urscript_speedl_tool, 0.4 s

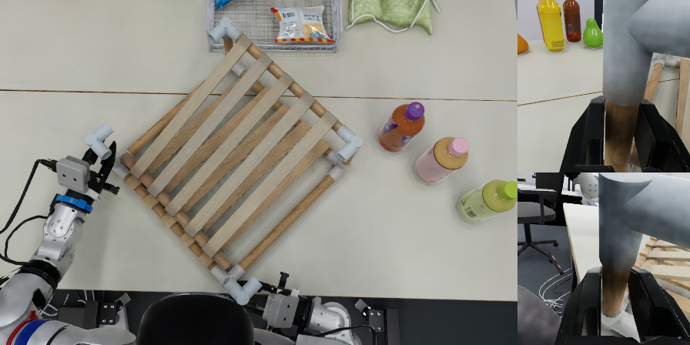R -39 863 27, -95 8 30, 28 -16 95, 18. L -280 855 288, 34 8 94, 94 -1 -34, 18. Camera 947, 0 96 26, 100 0 0

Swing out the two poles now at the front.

speedl(in_tool([-0.012, 0.039, -0.083, -0.30, -0.03, 0.26]), a=5) # right
rq_move(218) # right
speedl(in_tool([-0.006, 0.044, -0.093, -0.05, 0.00, 0.01]), a=5) # left
rq_move(229) # left
